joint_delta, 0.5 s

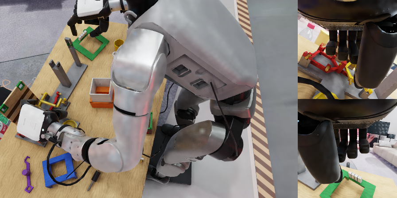R joints -50 -105 65 -24 -4 25 -57, 291 -209 282, 30 14 -94, 89 32 34, 46, tips 6 84 207, -10 180 199, -14 79 131, -32 79 122, -51 87 115. L joints -49 39 -20 25 19 -18 22, 336 90 235, 9 -86 -51, -95 8 -31, 60, tips -52 -78 190, -71 -190 183, -50 -79 119, -66 -78 108, -83 -83 96. Camera -54 359 879, 8 -48 -87, -99 -17 0

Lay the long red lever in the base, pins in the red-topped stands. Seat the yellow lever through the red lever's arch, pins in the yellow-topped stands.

R500500500500500500500507t500501500i500500500 L487498493502504495500508t500499500i500500500
